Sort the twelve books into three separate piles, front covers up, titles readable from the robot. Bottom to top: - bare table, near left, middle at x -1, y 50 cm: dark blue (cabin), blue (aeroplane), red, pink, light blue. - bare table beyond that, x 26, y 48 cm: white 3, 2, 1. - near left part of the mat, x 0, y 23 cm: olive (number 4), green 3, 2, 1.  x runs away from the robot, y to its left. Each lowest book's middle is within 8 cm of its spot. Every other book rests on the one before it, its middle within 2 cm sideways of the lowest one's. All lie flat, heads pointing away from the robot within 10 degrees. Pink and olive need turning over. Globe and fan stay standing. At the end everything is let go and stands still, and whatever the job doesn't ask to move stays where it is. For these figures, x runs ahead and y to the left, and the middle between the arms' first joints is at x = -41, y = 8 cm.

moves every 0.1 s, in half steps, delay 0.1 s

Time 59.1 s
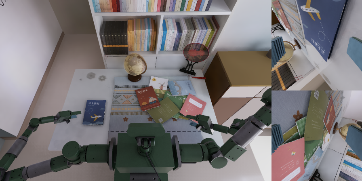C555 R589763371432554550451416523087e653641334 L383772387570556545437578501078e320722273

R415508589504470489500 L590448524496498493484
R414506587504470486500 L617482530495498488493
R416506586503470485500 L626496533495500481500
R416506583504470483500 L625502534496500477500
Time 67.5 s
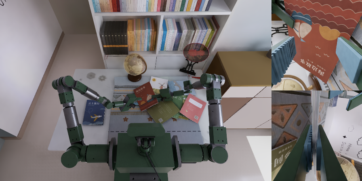C555 R530776426408539511460409489005e611672388 L502774415573553543454585473055e399668385

L497494500
hold
Le494506502
R501474492 L478486508
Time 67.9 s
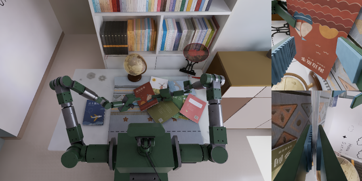C555 R530776426408539511460409489005e611671387 L501773415573553543454585473055e395667383

R500446484 L454470517500496500500
R470418473503502500497 L425452526498492501500e409472453
R441402463 L403438531497492503500
R400428464504504499497 L393432537498492504500
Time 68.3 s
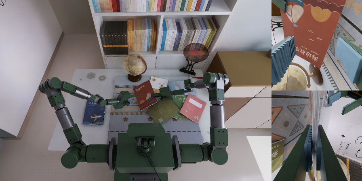C555 R526764422409539512460409489005e608662382 L489766418571555544454584471055e381664377

R368460470505506496497 L390430537498490504500
R359466472504502489497 L390428537498490501500
R360466473506498482497 L392428536498492501500e379534411
R363466476504494476497 L392430536498492501500
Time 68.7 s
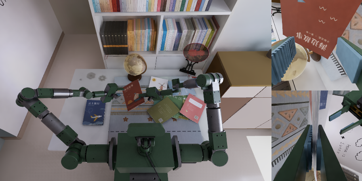C555 R495753415412545516453413487005e587650370 L461750427565559548452581466055e352665356

R367470475501490470497 L392428536497490500500
R373478473503488469497 L390428537497490503500
R379488471503490472497e374502418 L392430533497490503500
R381508464502498483497e441516473 L392430533500492503500e453534443
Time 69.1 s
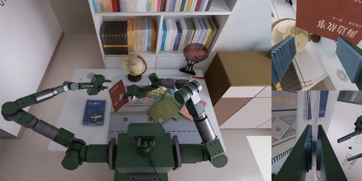C555 R467748409423563510437424485005e559646355 L438735435560561551454579460055e336671341

R384518461502504496497 L393430534500492503500e462532454
R383530454500514513497 L396434532497492503500
R381542448501522523497 L401434531497492503500
R380546441497528531497 L425450523
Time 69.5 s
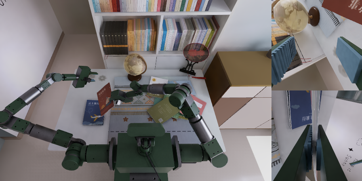C555 R440753400420557519440421488004e554661363 L414722442555564554454577455055e330675332

R379548442495532538497e556810708 L450466515500496500500
R384542461495532535497e483788611 L477484506
R387544464499526530497e434732527 L496494501
R442564471496510514497
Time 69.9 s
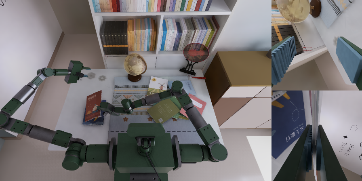C555 R420763391415541533456410498005e559699388 L408717445553564555455577454055e330675330

R490578488
R509560498
R518544500e520566509
R509524498500500500540e517556504
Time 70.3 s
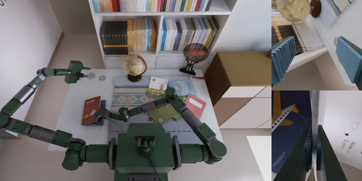C555 R416775389414538535459409500005e554719388 L408717445554564555455577454055e330675330

R498506501500502500540
R496500501500502500540
R494500499500500500540
R494500499500500500532e502526499
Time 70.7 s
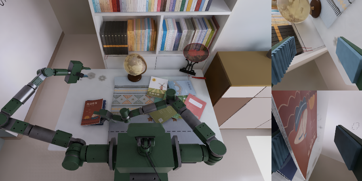C555 R417778389415538535459409500073e556727388 L408717445554564555455577454055e329675330

R494500499500500500513e503534497
hold
hold
hold
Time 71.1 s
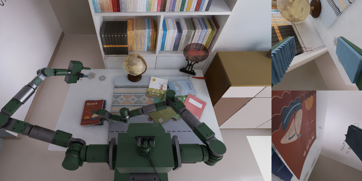C555 R415777388414538534459409500086e556729388 L408717445554564555455577454055e329675330

hold
R526502499500500487500 L527510495503510497531
R552504500499500474500 L555520491506522495531
R566498505502500467500 L587534485510534487515
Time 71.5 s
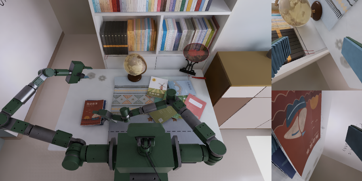C555 R419778388417544534453412500086e557724389 L412717444558562553453578459078e329677332

R571494504502500465500e519420507 L610544482513542478500
R558454504499502480495e532438510 L620552478515544474500
R545416504497502497495 L623554478518544472500
R573422507498504501471 L624556477519540473500
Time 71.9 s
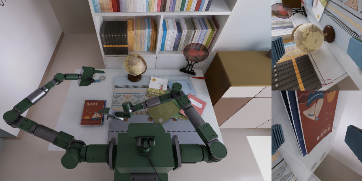C555 R433772388427559534437422501084e563708391 L435725439581545538457589486086e329692343

R604438507495510504472 L624558477521536475500
R623468510497510505487 L627558477522528479500
R631494508498508504500 L628556479521520485500
R634504511495508504500 L630554478520514493500
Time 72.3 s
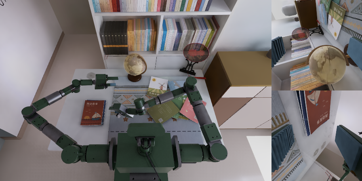C555 R455761389427557537440420506057e582699395 L462736435594525522472595513086e335710359

R633504509495508504500 L631554476521510501500
R633504509497510505500e624488496 L630550478520508512500
R634506508497508505500e631488485 L630548478518506519500
R634506508497508503500 L630544478516510526500
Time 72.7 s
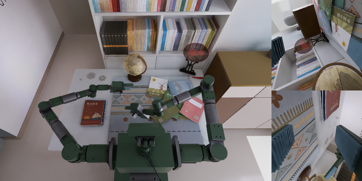C555 R488764390428557539443419513056e613699395 L494748431594527520468589533086e353716377

R633504509495510504500 L630546478513514531500
R633504509497508505500 L629542476511520532500
R634506508497508505500 L629540476508526535500
R634506508495510504500 L624542477508532535500
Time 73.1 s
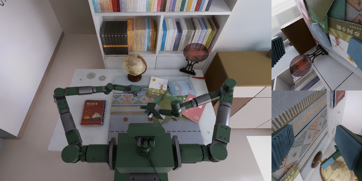C555 R513764391428555542447417518056e640698387 L519757426589545511455578543086e378704390

R634504508495510504500e646482391 L623544476507538533500
R634506508497510505500 L611558477505540527500
R634508508497510505500 L602570475504542523500
R624528508494510505500 L571564482501532517500e631530498
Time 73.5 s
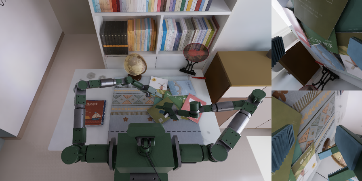C555 R541766392428554544451416523056e670697364 L543767423576564491453565559086e413694396

R611546509495510507500 L544552484501522510500e589528494
R578550506497508505500 L521528491501510504500
R544546503497506503500 L505508496
R518526500
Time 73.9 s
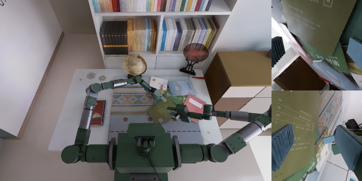C555 R561774392429553546455415528056e686698342 L551777420569570481457561566086e431700396

R504508499
R500500500
hold
hold
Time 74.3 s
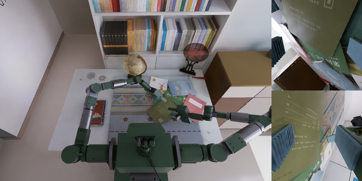C555 R563777393429553547456415529056e687701341 L551777420569570481457561566086e431700396

R498510501 L502514499
R498520501 L503528497500502500500
R498522501 L502528499
R498520501 L500524497
R500512500500500500531 L500518497
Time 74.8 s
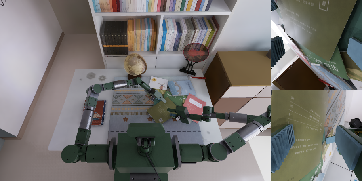C555 R562780392429553546456415528056e687704342 L552781420570569480457562566086e431703396

R502504499500500500531 L502514499
R500500500500500500516 L502508499
R503504503
R504504502
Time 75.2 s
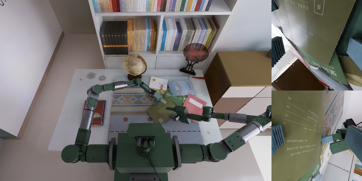C555 R561779393428551546456414526084e687705343 L552783419569569480457562566086e432705396

R503504500
R503504500
R503504500
R504502502
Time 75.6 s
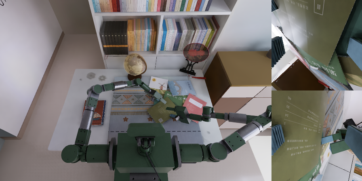C555 R561779393428551546456414526084e687705343 L552783419569569480457562566086e432705396

R504502502
R501504502
R503504500
R503504500
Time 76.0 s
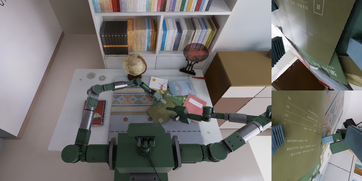C555 R561779393428551546456414526084e687705343 L552783419569569480458562566086e432705396

R503502503
R504502502
R504504502 L500502500
R503504500 L500506500
R503504500
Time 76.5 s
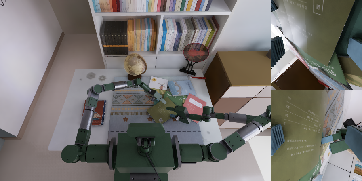C555 R561779393428551546456414526084e687705343 L552784419569569480458562566086e432705396

R504504502
R501502502
R501504502
R503504500
R504502502
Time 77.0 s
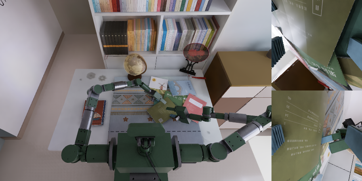C555 R561779393428551546456414526084e687705343 L552784419569569480458562566086e432705396

R504504502
R503504500
R503504500
R504502502
R503502503
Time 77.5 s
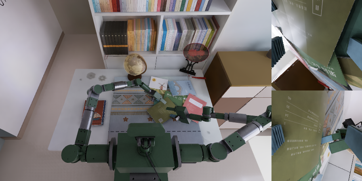C555 R561779393428551546456414526084e687705343 L552784419569569480458562566086e432705396

R501504502
R503504500
R504504502
R504504502
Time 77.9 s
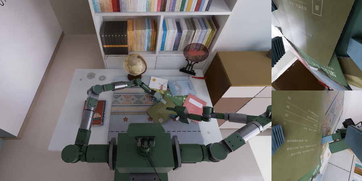C555 R561779393428551546456414526084e687705342 L552784419570569480458562566086e432705396

R503502500 L500504500
L500508500
R504504502 L500504500
R504504502
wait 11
L502498499
R501502502 L502494496
L507496489
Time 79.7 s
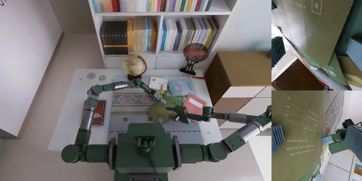C555 R561779393428551546456414526084e687705342 L552784420570569481457562566085e432705396

R503504500 L512498483
R504504502 L510500481
R504502502 L510500484
L505496491496500498500
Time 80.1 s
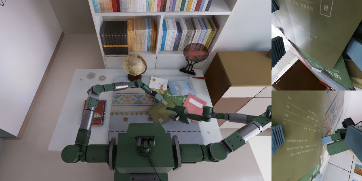C555 R561779393428551546456414526084e687705343 L554784417570569481458561567085e432705396

R503504500 L502494496493500495500
R503504500 L500494497492500494500
R503502503 L499494498491498495500
R501502502 L499494498488498492500
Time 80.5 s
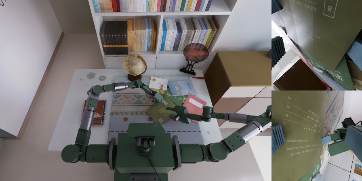C555 R561779393428551546456414526084e687705343 L554784417572566479459565565086e431707397

R503504500 L500492500487498490500
R503504500 L499492498485498489500
R501502502 L499492498485498489500
R504502502 L498492501485498489500
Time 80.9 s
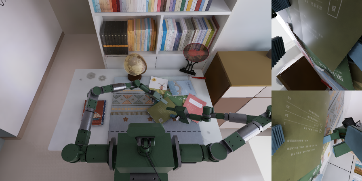C555 R561779393428551546456414526084e687705342 L554782416577558474464573558086e428713398

R504504502 L498490501485498489500
R503504503 L498492501485496489500
R503504500 L497492500485496489500
R503502500 L497490500481496487500
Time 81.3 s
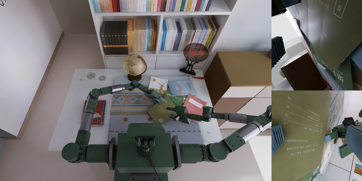C555 R561779393428551546456414527084e687705342 L554780416582548470470582549086e425721398

R503502503 L499486498476496484500
R504504502 L503490495483498488500
R503504500 L505494491491498492500
R501504502 L507496486495500497500
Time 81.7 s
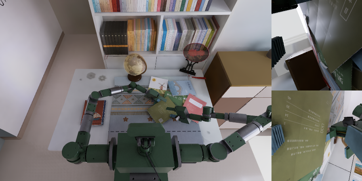C555 R561779393428551546456414527084e687705342 L554778416587536467477590537086e423728398

R503504503 L508498485
R504494502499502498470 L505498491499500498460
R503486500499502498470 L500500500500500500460
R502486499500500500486 L498500501500500500460
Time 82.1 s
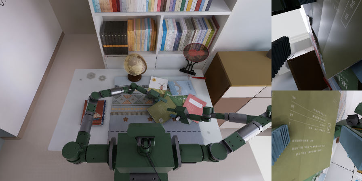C555 R562780392429553546456415529064e687704342 L555778414587535466478591535061e423729398

R503482500 L500500500500500500460
R516478492 L498502501500500500462
R526476484 L498500501500500500480
R531474482 L498500501
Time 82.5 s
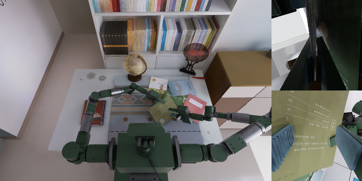C555 R565776391429553547455415529057e688698338 L555778414587535465478591536003e423729398

R535472479 L498502501
R533472483
R530476486
R518486493
